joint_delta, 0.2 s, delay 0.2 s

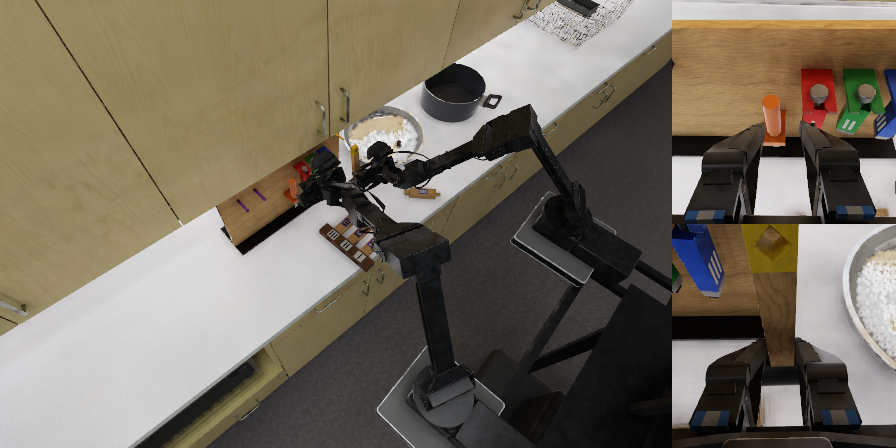R joints 27 44 7 66 -30 -45, 568 -120 135, 83 -10 -55, -11 -99 3, 22. L joints -26 38 -4 -80 -18 71, 613 68 225, 86 -9 -50, -11 -99 -1, 29. Camera 85 525 1132, 35 -39 -86, -75 -67 0

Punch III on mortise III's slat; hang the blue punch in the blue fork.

R499496491498503496485 L500500500500500500501
